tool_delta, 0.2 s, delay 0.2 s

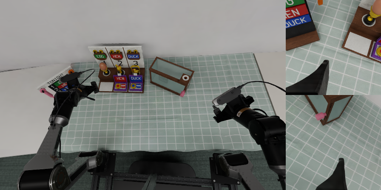R 266 602 212, -8 79 60, 85 -26 46, 66. L -344 655 326, -12 82 56, 95 -6 29, 91. Camera 850, -9 91 40, 100 9 0

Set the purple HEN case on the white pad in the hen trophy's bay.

R500500500500500500501 L467449430507505480499
